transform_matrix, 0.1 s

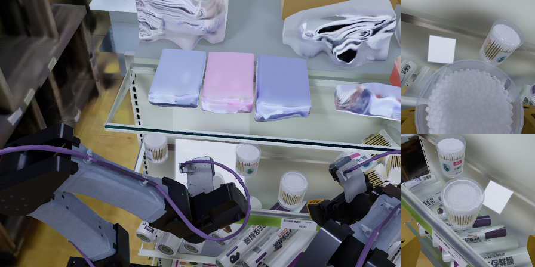R 202 -213 123, 68 53 -50, 65 -75 9, 84. L 190 37 105, 85 -10 -52, 7 -95 30, 62. Camera -354 -2 846, 69 8 -71, 12 -99 0
right matrix: 0.330 0.649 0.685 0.202 0.391 -0.755 0.527 -0.213 0.859 0.093 -0.503 0.123; gripper: 0.084
left matrix: 0.521 0.067 0.851 0.190 0.290 -0.951 -0.103 0.037 0.803 0.301 -0.515 0.105; gripper: 0.062

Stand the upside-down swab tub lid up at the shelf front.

right matrix: 0.380 0.666 0.642 0.189 0.333 -0.746 0.577 -0.202 0.863 -0.006 -0.505 0.110
left matrix: 0.492 0.021 0.870 0.219 0.149 -0.987 -0.061 0.037 0.858 0.159 -0.489 0.101; gripper: 0.049
